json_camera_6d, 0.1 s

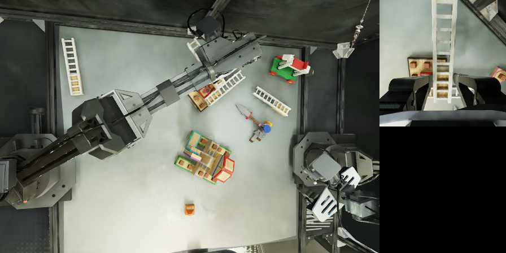R 329 164 620, -25 -2 97, -75 64 -17, 36. L 71 -159 650, -23 -3 97, 76 -63 16, 31. Camera 711, 24 3 -97
{"right": {"position": [0.329, 0.164, 0.620], "rotation": [0.619, 0.766, 0.175, -0.746, 0.643, -0.174], "gripper": 0.036}, "left": {"position": [0.071, -0.159, 0.650], "rotation": [-0.611, -0.773, -0.170, 0.757, -0.634, 0.157], "gripper": 0.031}}

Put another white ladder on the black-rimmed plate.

{"right": {"position": [0.329, 0.164, 0.620], "rotation": [0.618, 0.766, 0.175, -0.747, 0.642, -0.174], "gripper": 0.035}, "left": {"position": [0.071, -0.160, 0.651], "rotation": [-0.613, -0.772, -0.170, 0.757, -0.635, 0.153], "gripper": 0.000}}
